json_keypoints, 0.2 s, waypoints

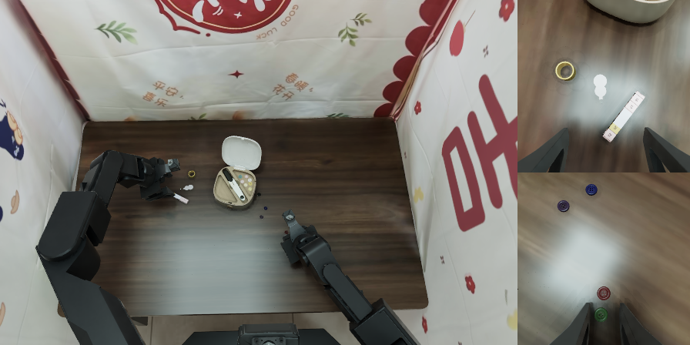R 402 -85 13, 49 28 -83, 51 -86 1, 23. L 546 260 58, 9 -50 -86, -98 -18 0, 59. Camera 56 24 1254, 40 -2 -91, -2 -100 1
{"right": {"points": [343.4, -118.8, 112.7, 391.0, -66.8, 13.3, 412.7, -104.0, 13.6]}, "left": {"points": [535.6, 319.7, 161.5, 507.7, 252.7, 58.0, 585.3, 267.3, 57.8]}}

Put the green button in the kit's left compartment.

{"right": {"points": [341.0, -118.7, 107.8, 389.3, -69.0, 8.2, 408.0, -100.8, 8.2]}, "left": {"points": [535.8, 319.5, 161.7, 507.5, 252.5, 58.2, 585.8, 267.2, 58.0]}}
